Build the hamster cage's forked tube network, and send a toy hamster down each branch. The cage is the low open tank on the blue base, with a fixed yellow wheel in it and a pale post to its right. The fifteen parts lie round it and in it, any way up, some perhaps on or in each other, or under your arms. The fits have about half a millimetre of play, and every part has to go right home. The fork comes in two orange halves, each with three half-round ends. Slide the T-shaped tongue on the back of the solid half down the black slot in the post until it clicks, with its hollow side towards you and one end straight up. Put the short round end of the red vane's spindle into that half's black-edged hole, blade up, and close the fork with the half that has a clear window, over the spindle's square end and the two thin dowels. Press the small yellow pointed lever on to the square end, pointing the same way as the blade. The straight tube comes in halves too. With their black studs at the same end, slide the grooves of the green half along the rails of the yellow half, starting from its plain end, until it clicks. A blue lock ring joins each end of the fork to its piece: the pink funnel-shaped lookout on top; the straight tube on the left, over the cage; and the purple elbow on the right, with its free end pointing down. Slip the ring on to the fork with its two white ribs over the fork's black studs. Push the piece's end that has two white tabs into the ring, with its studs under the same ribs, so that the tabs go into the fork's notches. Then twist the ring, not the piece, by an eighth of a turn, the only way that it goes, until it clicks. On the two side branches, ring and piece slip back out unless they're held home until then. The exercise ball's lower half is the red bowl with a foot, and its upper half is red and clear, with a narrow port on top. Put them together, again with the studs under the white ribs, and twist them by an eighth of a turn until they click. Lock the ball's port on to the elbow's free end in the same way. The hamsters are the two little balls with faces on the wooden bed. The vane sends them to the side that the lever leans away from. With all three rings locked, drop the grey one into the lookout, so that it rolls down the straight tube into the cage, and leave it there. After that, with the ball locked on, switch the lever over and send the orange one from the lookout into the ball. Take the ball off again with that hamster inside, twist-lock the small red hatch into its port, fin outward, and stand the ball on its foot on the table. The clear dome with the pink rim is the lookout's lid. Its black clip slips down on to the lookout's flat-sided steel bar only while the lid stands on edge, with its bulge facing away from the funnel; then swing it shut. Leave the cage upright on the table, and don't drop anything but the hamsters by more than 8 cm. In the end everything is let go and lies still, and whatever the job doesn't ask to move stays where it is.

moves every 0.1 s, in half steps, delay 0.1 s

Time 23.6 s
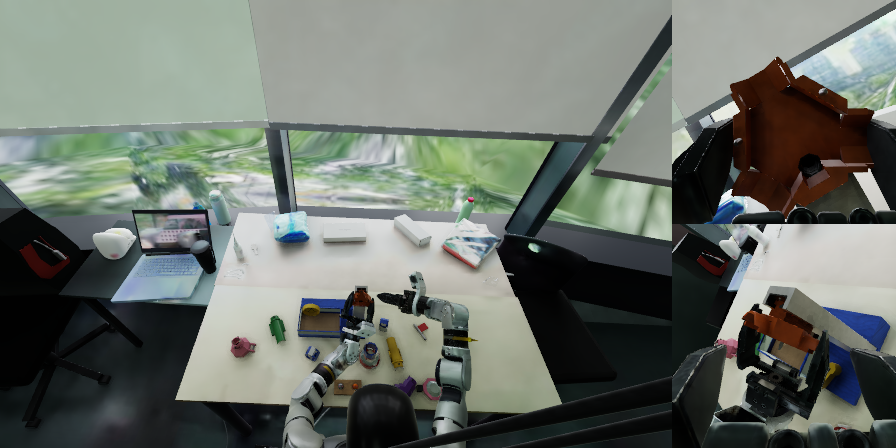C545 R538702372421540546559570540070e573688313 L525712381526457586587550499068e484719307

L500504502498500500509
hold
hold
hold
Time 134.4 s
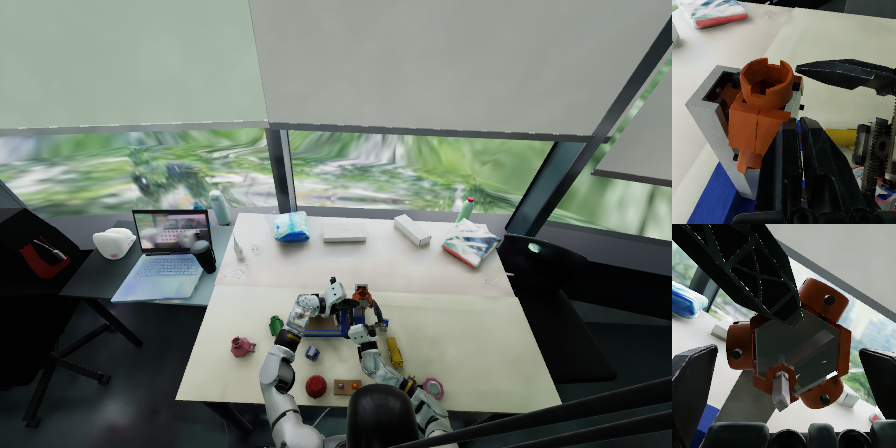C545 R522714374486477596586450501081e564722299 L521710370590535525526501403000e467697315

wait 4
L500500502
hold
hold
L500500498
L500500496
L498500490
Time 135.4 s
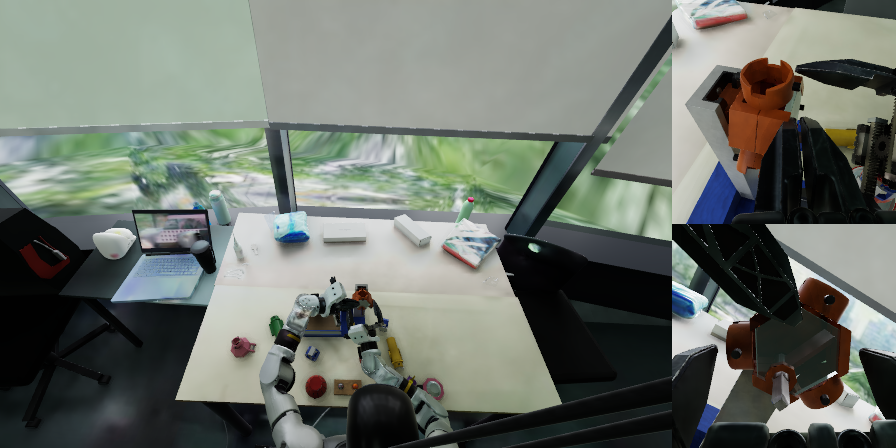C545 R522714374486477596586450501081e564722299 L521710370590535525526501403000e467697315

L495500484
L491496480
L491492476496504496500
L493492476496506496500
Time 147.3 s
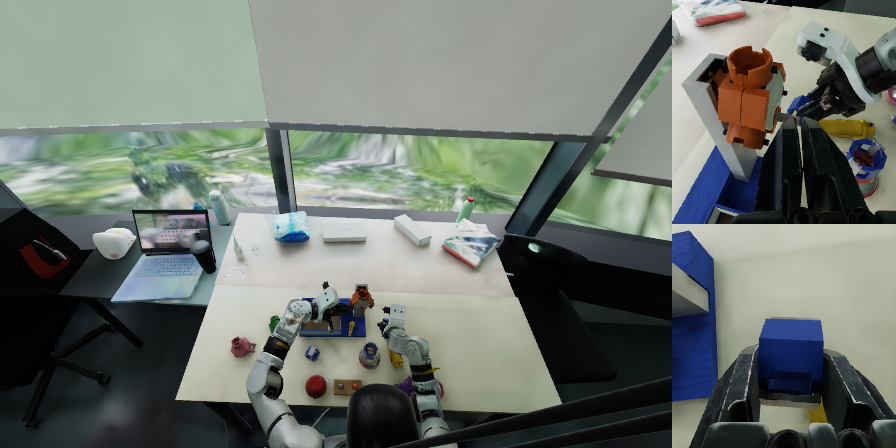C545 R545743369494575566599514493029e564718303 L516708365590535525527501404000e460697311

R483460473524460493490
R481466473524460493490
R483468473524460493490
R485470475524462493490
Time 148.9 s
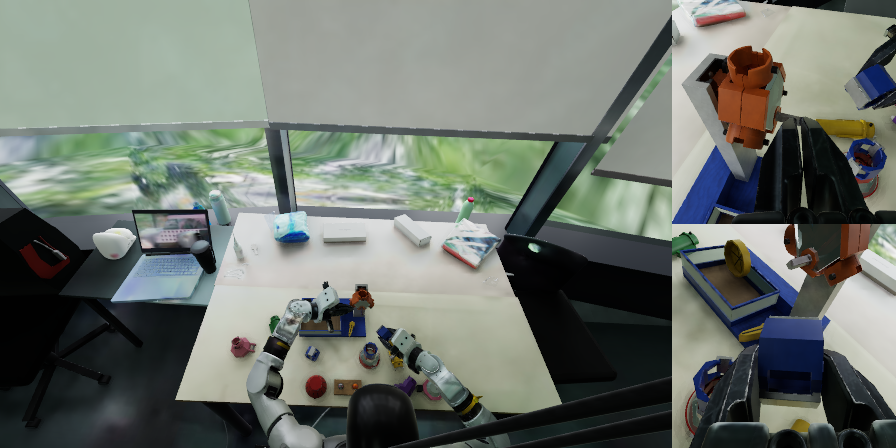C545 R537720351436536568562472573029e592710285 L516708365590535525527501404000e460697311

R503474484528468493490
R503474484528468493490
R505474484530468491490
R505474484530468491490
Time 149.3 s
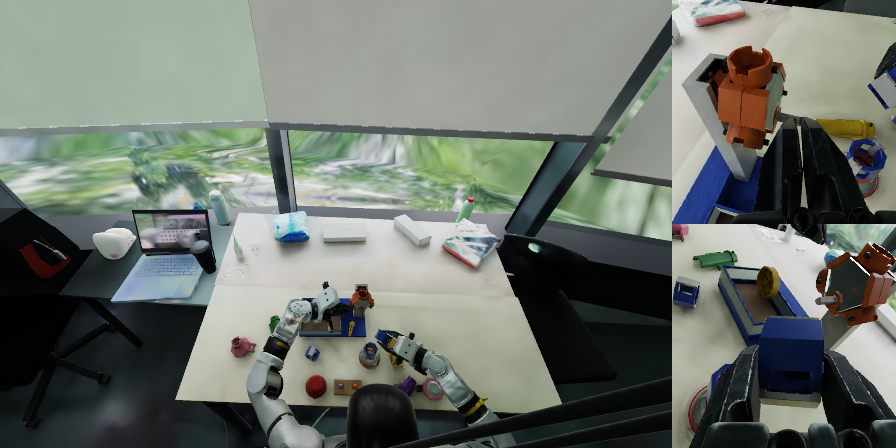C545 R535716347423529557543457580029e594708283 L516708365590535525527501404000e460697311

R507476486530470491490
R507478486528470491490
R507476486530470493490
R505476484528468493490
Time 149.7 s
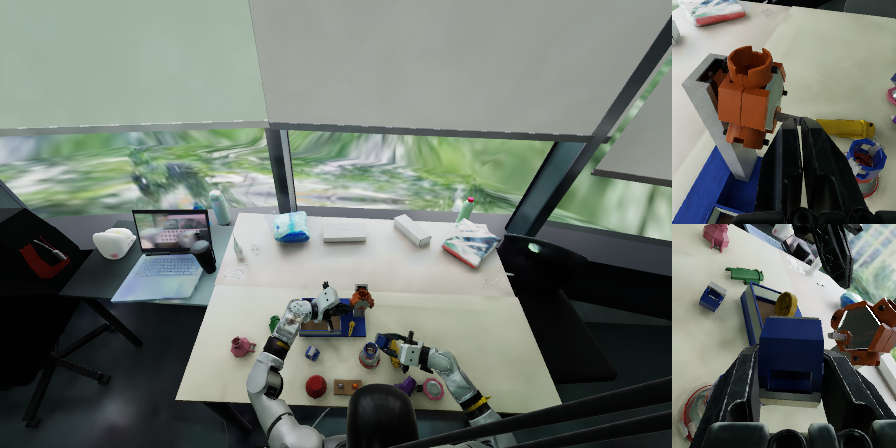C545 R534713343413525542522442579029e594708283 L516708365590535525527501404000e460697311

R505476484528468493490
R505478484528468493490 L509498472486508495540
R503482482528468495490 L517494445473514487540
R503486482526468495490 L526490423465518484540
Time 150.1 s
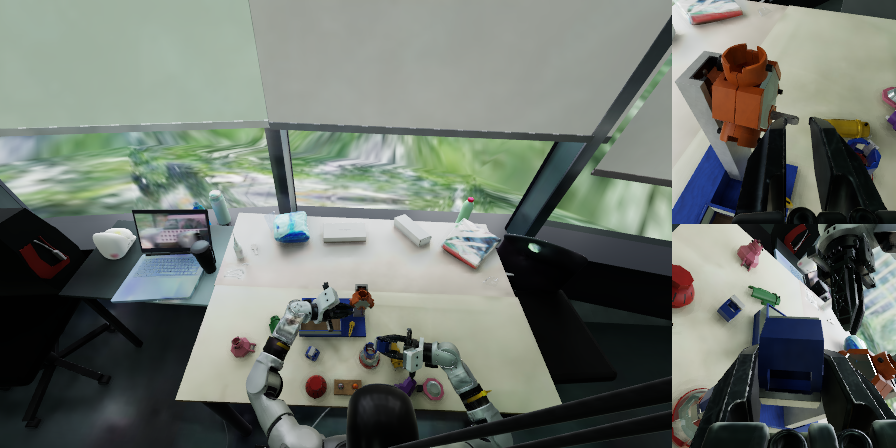C545 R533709339407525526500429570029e592708287 L517708362591535522525497403021e459697310

R503488482526468495490 L528488419463520482522
R503492482524470495490 L528486421463520482509
R503492482522472497490 L525486429467516484500
R503492488514480499490 L518488449477512487500
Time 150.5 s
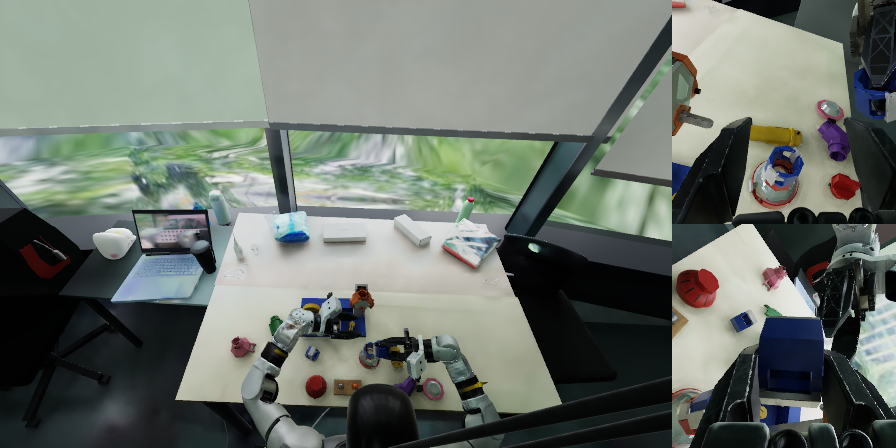C545 R532708335404528509482419555029e590708291 L521707349596528505513473404052e457699308

R506492496506492504490 L514490457481510489500
R506494502 L512492463482508491500
R506494504498504506490 L512494463482508491500
R506494506498504506490 L509494470486506493500
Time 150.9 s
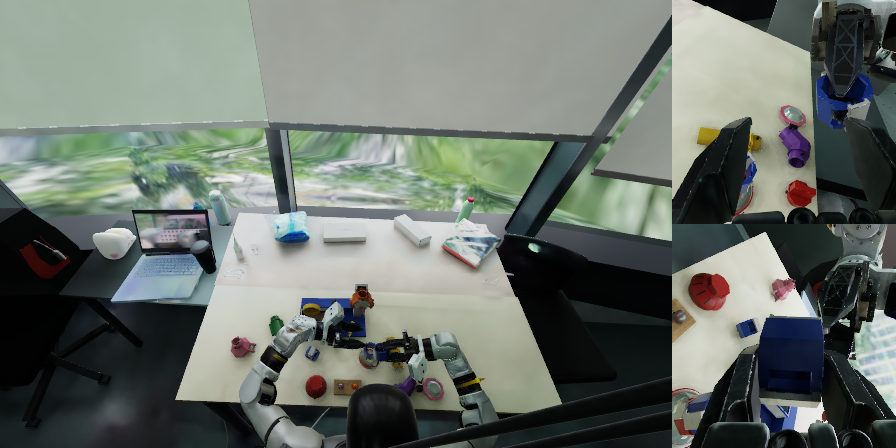C545 R532708333404529503476416549029e588708293 L524706341597523496505461408052e456700306

R506494506498504506490 L505496480492504494500
R506494506498504506490 L505496484494504496500
R506494506498504506490 L505496486492504496500
R508494506498504506490 L505496484490504494500
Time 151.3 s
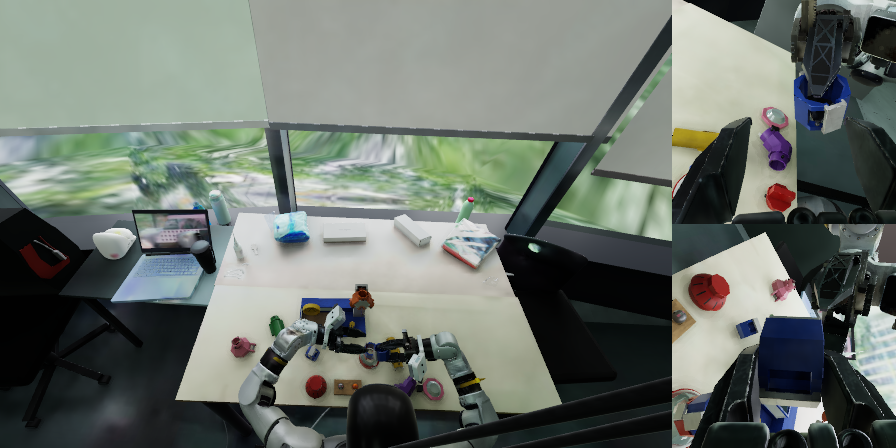C545 R532708333404529503476416549028e588708293 L525705337598520492501456410052e456701305

R506494506498504506490 L505496482490504494500
R504494504 L507496482492504494500
R504496502e506490498 L505498488494504496500
R504496502e506490498 L504498494
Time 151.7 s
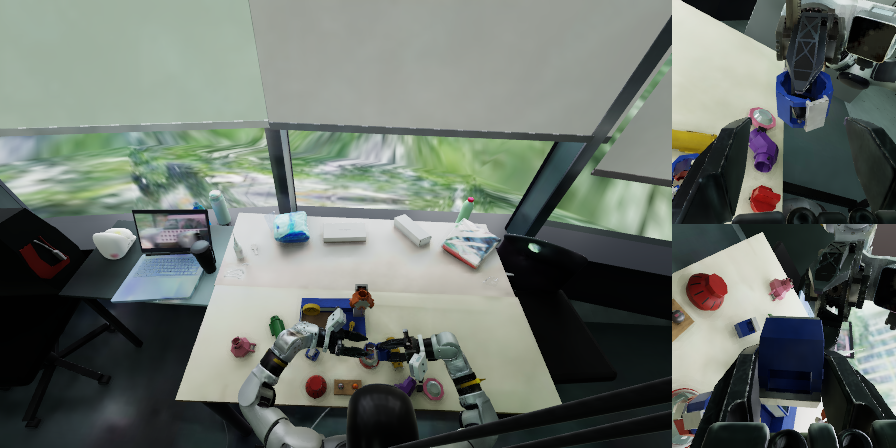C545 R532708333404528504478416550028e588708293 L526704335598517489499452412052e455702305

hold
R500494502
R502494504
R502494504
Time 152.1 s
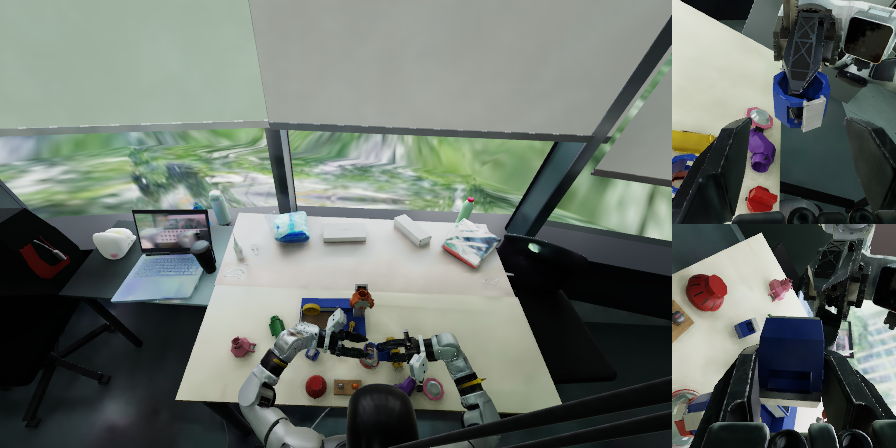C545 R532708333404527504478416550028e589707293 L526704334598517488498451413052e455702305

R502496504
R502496504
R504496504
R502496502
R502494502
R502494502
R502496502
R504496504
R502496504
R504496502
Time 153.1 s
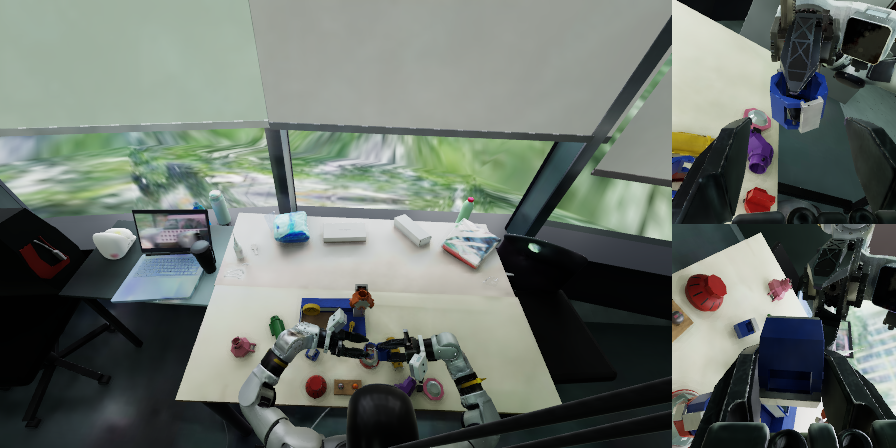C545 R532708333404527504478416550028e589707293 L526704334598516488497451413052e456702305

R502496502
R502496502
R502496502
R502496502
R502496502
R502496502
R502496502
R502496502
hold
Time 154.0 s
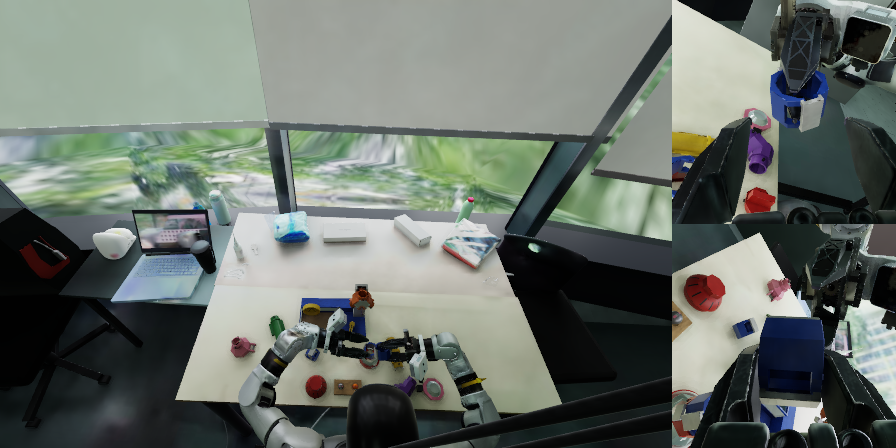C545 R532707333404527504479416550028e589707293 L526704334598516488497451413052e456702305

hold
hold
L518504497498498498500
L534506494496496496500
L540506490496496496500
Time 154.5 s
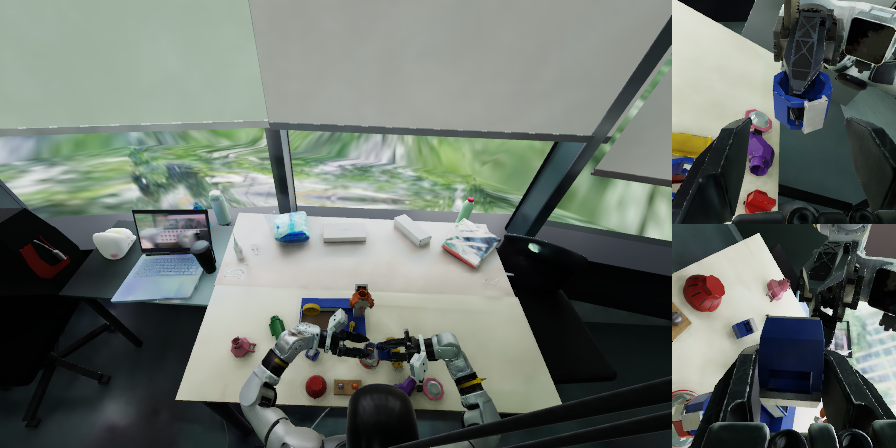C545 R533707333404526504479416550028e589707293 L528705334598515489498450414052e456703305

L524502493
L520502495
L520504495
L522502493
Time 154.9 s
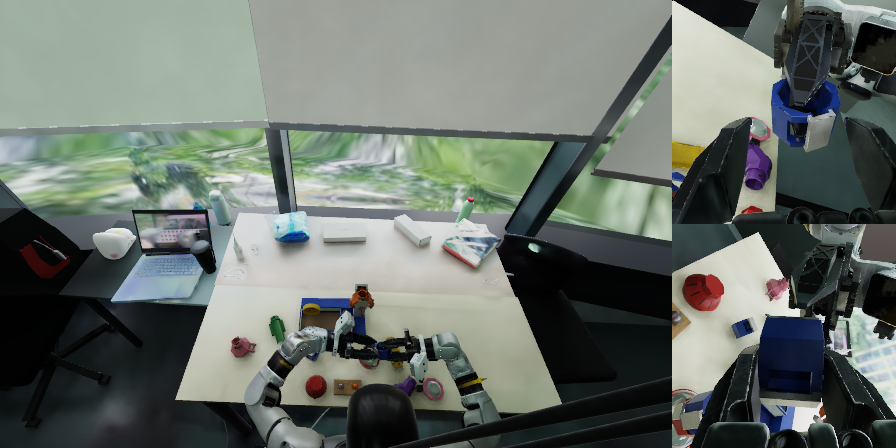C545 R533707334404526504479416550028e589707293 L532706334599514491499448414052e458705306

L518500493
L518500495
L520502493
L518502495
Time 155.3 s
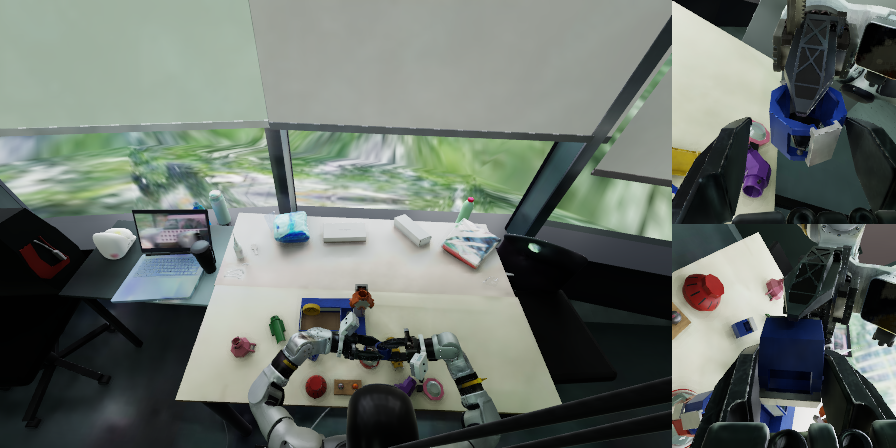C545 R533707334404526504479416550028e589707293 L535706333599514491499448415052e460707307

L516500495
L512498495502502500460
L508498496502500500460
L504500498502500500461
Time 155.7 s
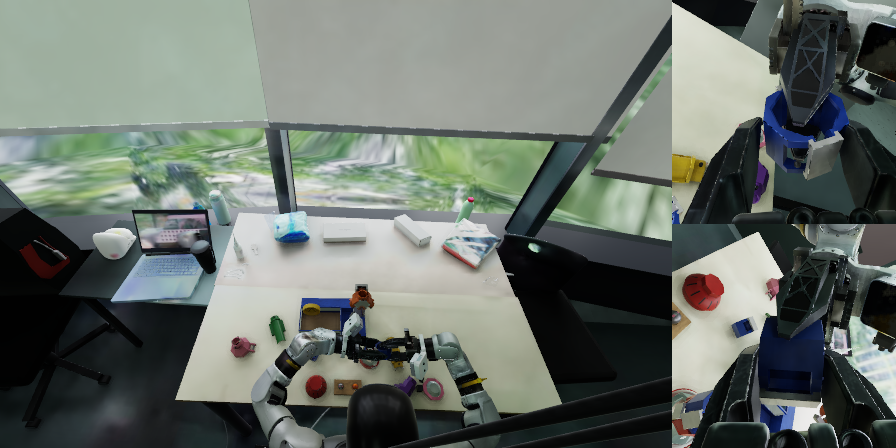C545 R533707334404526505479416551028e589707293 L537706333599513490499448415040e461707307

L504500498502500500461
L502500498502502500461
hold
hold
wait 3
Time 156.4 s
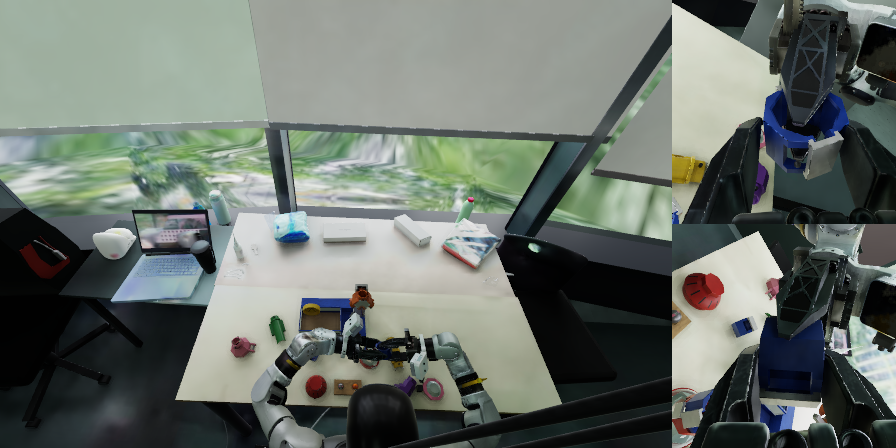C545 R533707334404527505479416550028e589707293 L538706333599513490499448415040e461707307

hold
hold
hold
R500500500500500500514
R500500500500500500511
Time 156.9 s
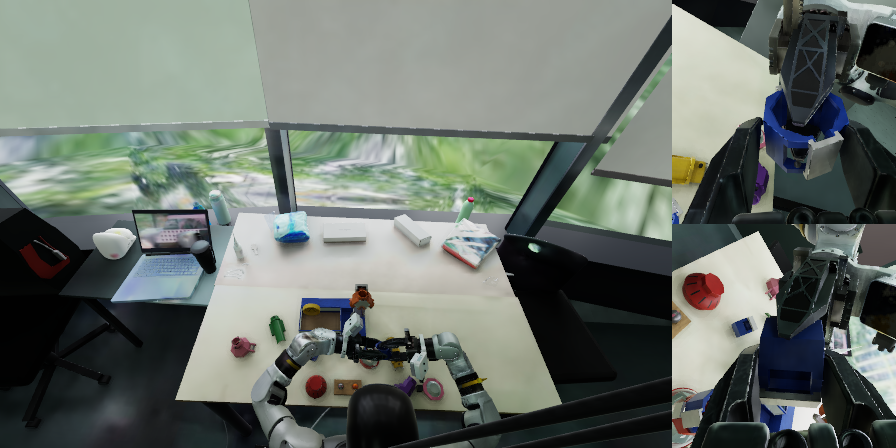C545 R533707334404527505479416550029e589707293 L538706333599513490498448415040e461707307

R500500500500500500508
R500500500
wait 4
R512498499
R522496499
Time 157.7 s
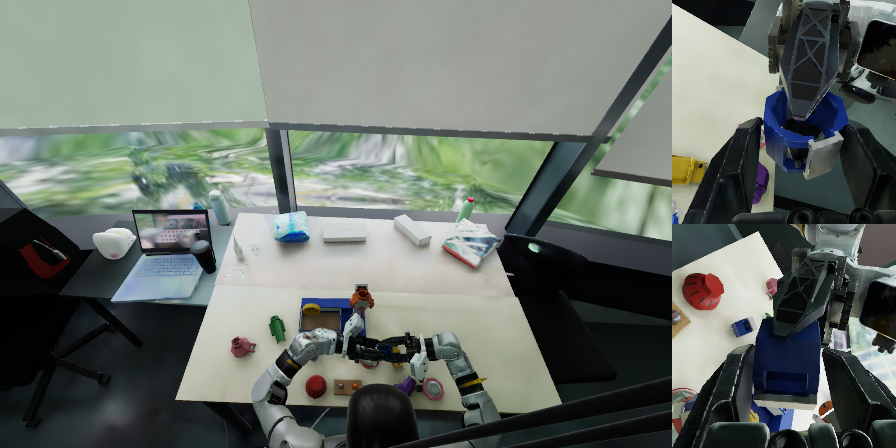C545 R533707334404526504479416550038e589707293 L538706332599514490498449414040e462707308

R528494499
R520496499
R518498499
R520500499
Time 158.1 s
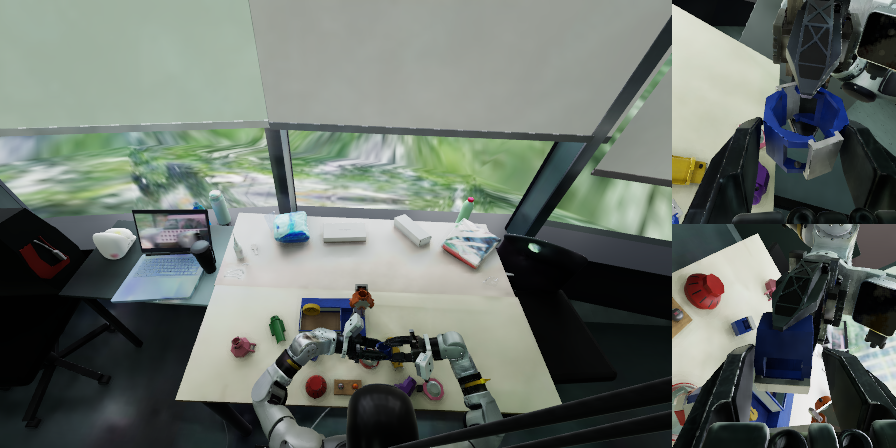C545 R536706333403526504479416549038e590706292 L538706332599513490498449414040e462707308

R522500501
R522500501e510482498
R522500501e512478495
R516502499
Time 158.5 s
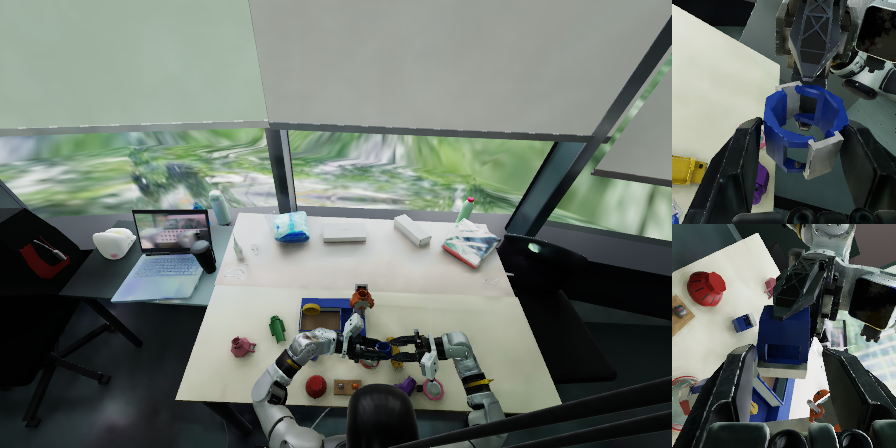C545 R539705333404526505479415549038e591705292 L538706332599513490498449414040e462707308

R508502500
R504502500
R504504500
R504504500
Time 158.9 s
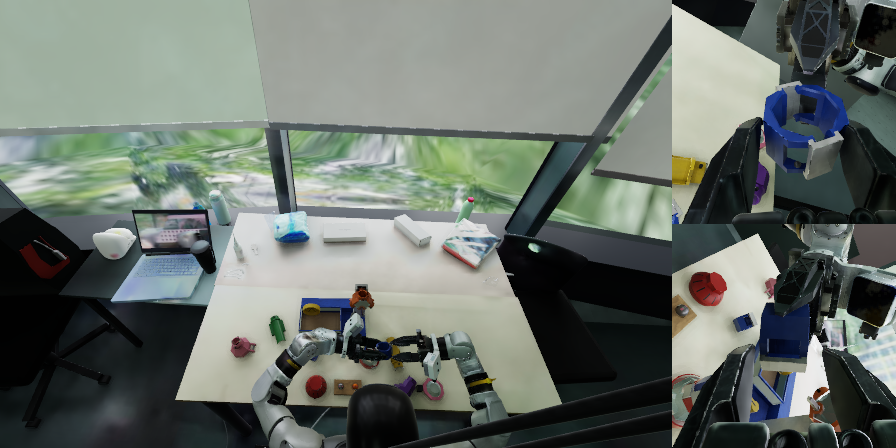C545 R540705333403526504480416550038e592703292 L538706332599513490498449414040e462707308

R504504500
R504504500
R504504500
hold
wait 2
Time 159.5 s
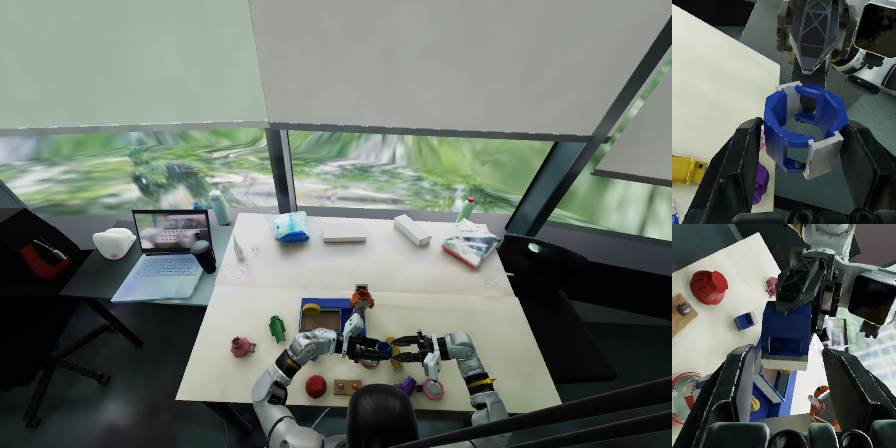C545 R540705333404526505479416550038e592703291 L538706332599513490498449414040e461707307

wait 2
L477496517504488504490
L452492534508476508490
L446488537508474508490
L448484543510470510490
L446482549513466511490
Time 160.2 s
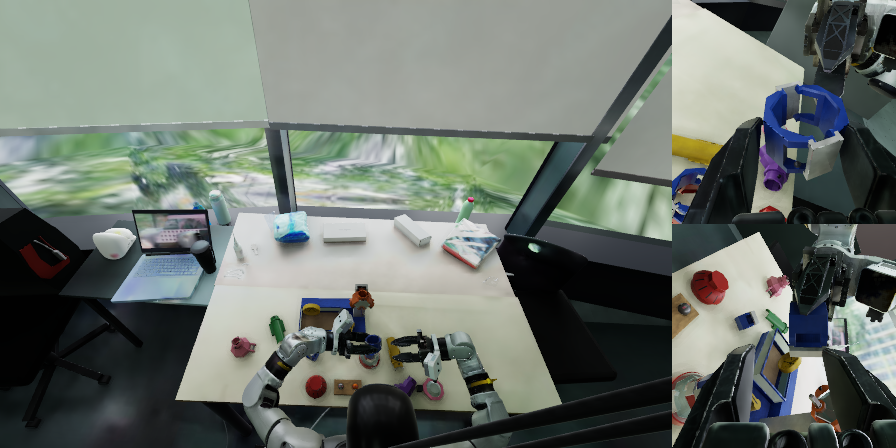C545 R540705333404526505479416550038e592703291 L530705338598519504512453413040e457705305

L462486536510474508490
L468486538510474508490
L466486546512468509490
L463484558515460513490
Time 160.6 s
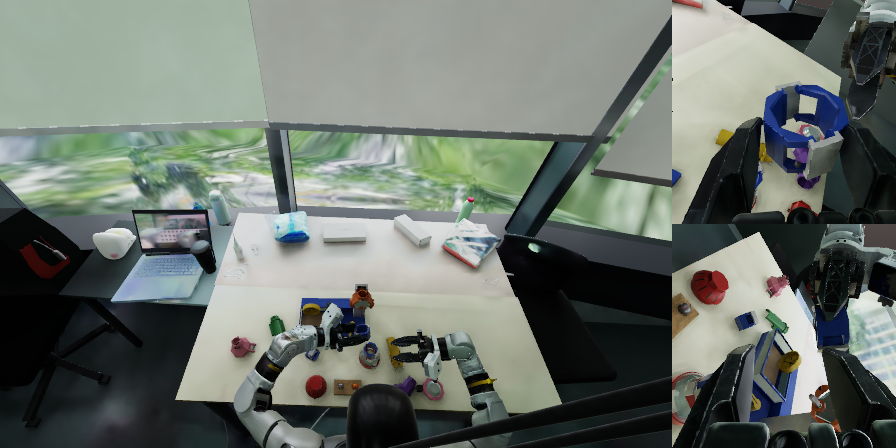C545 R540705333404526505479416550038e592703291 L523703345594524523531460414040e453702302

L467482560515458513490
L475480561517456513490
L479478561517456513490
L489478561517458513490
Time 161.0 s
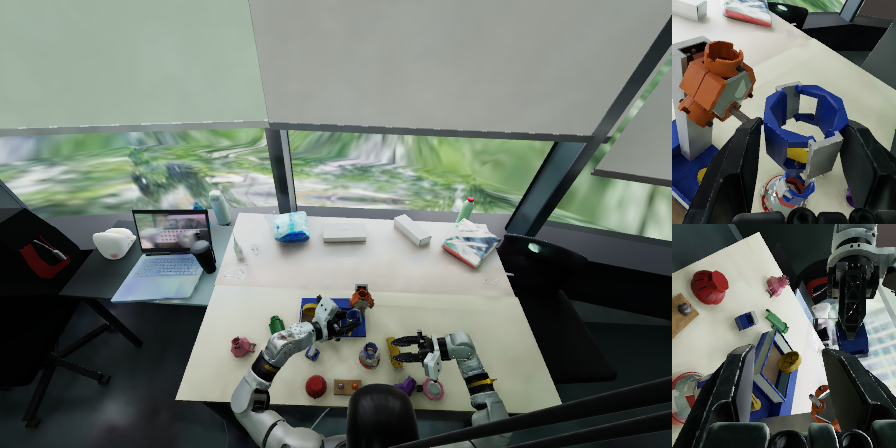C545 R540705333404526505479416550038e592703291 L517701356583529548555471422040e453700303

L495478560517458513490
L503484560515456513490
L507486558515456515490
L517486557515456515490
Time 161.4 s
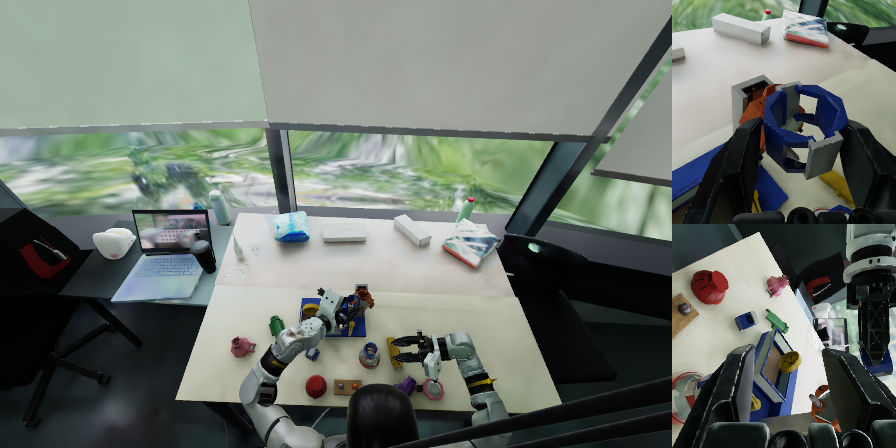C545 R540705333404526505479416550038e592703291 L518697366566530569575484436040e457700307

L519488555515458513490
L510494546511466512490
L508502538508472510490
L510506532508478508490
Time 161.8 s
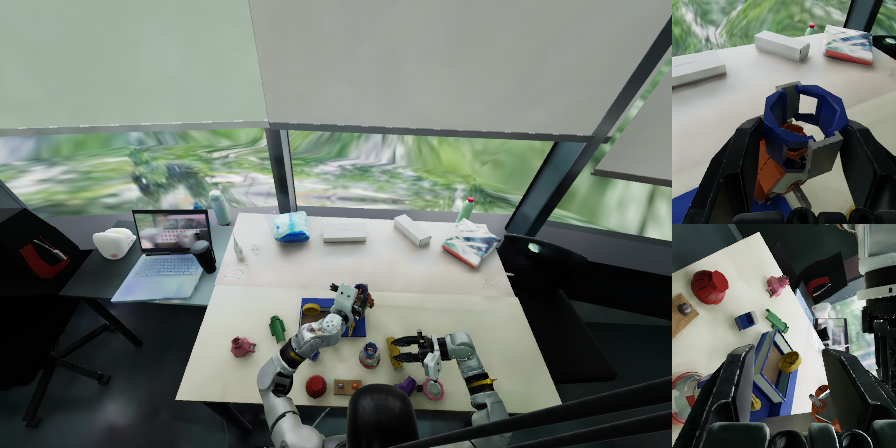C545 R540705333404526505479416550038e592703291 L522695373548528583587493451040e466700314

L513506527508482508490
L509502524508482508490
L505500518506488506490
L501504512504492502490
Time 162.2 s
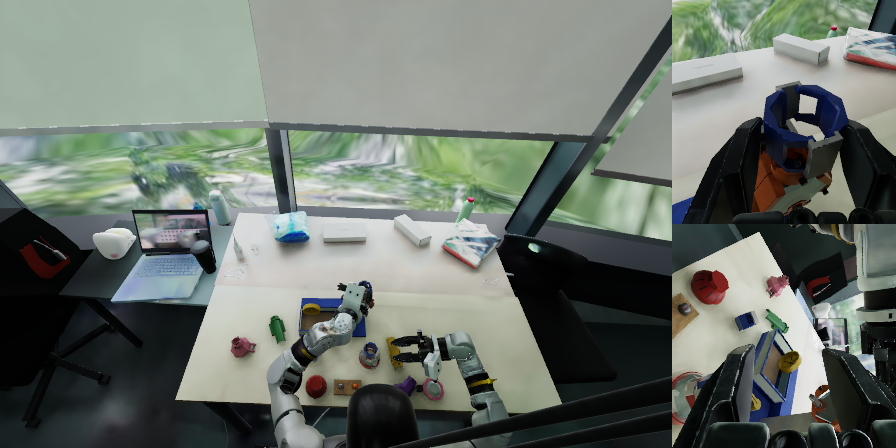C545 R540705333404526505479416550038e592703291 L525696377540528588591498459040e471700316

L496506508504494502490
L498510506
L498514504
L500508504
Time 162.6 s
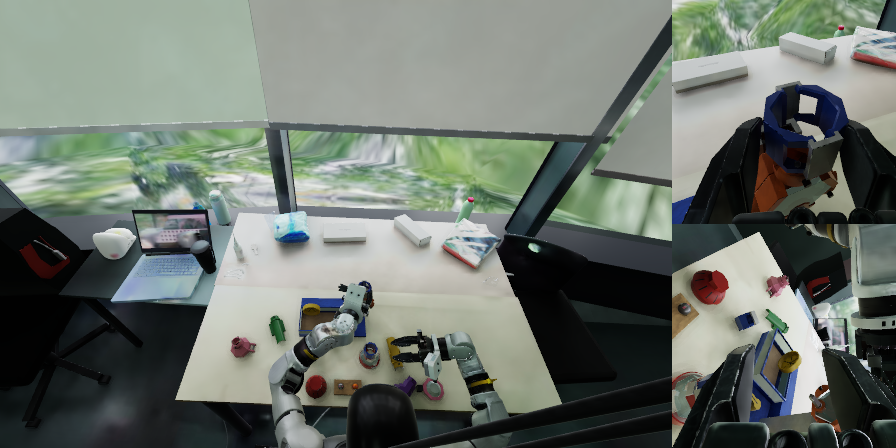C545 R540705333404526505479416550038e592703291 L525698378537528589592499462040e472701316

hold
L502498502
hold
hold
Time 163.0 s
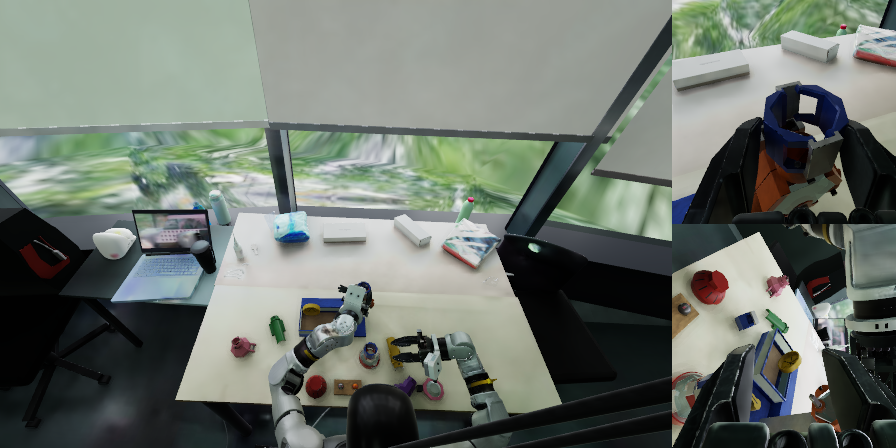C545 R540705333404526505479416550038e592703291 L524700378536528589593499462040e472702315

L502496502
L502494502
L502496500
hold
